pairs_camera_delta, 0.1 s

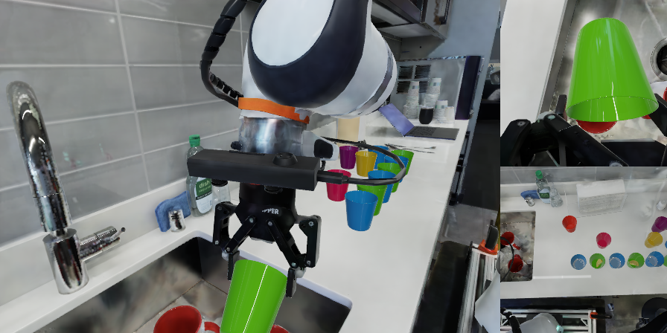R 14 158 367, -7 100 5, -92 -8 39, 78. Camera 375, -4 -95 -31

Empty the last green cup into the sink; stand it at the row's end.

position x=+0 y=-1 z=-1 rotation rx=+0.1 ry=-0.1 rz=+0.2 grip=-41
